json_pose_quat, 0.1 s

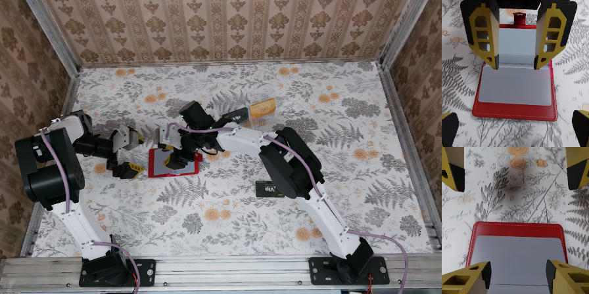R 338 194 43, -7 80 -60, 100 10 2, 45. L 328 273 65, 11 -78 -61, -99 -14 0, 93. Camera -162 -1 947, 50 3 -86, 0 -100 -3
{"right": {"position": [0.338, 0.194, 0.043], "rotation": [0.327, -0.598, -0.664, -0.307], "gripper": 0.045}, "left": {"position": [0.328, 0.273, 0.065], "rotation": [0.289, 0.679, -0.588, 0.331], "gripper": 0.093}}

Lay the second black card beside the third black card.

{"right": {"position": [0.338, 0.197, 0.035], "rotation": [0.322, -0.611, -0.660, -0.296], "gripper": 0.046}, "left": {"gripper": 0.094}}
